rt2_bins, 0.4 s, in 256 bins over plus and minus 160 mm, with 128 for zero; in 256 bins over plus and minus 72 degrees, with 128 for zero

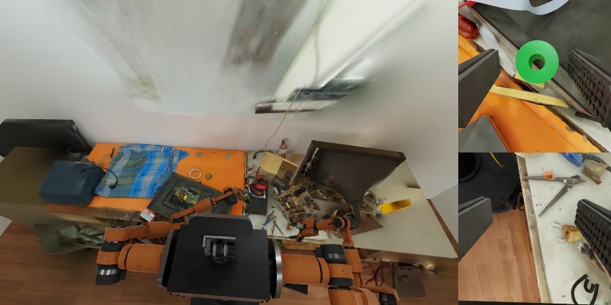R 269 -379 136, 11 45 -89, 97 -23 0, 67. L 506 -116 66, 29 -40 -87, -80 -60 1, 57. Camera -111 -28 1351, 62 4 -78, 6 -100 0

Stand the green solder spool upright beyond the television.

0 128 128 128 128 128 128 17 128 127 126 128 128 128 52
